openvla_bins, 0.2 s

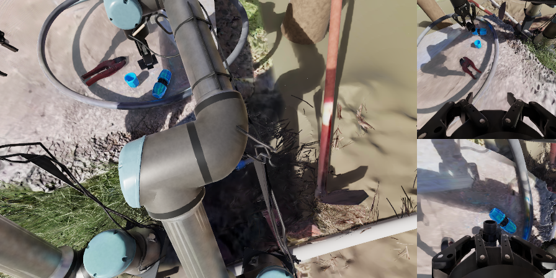R -216 -275 782, 4 46 89, 41 80 -43, 39. L -641 -246 713, 44 30 85, -16 95 -26, 88. Camera 1033, -11 -41 -90

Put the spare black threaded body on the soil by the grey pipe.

160 136 120 131 146 162 0 128 128 128 128 128 128 255
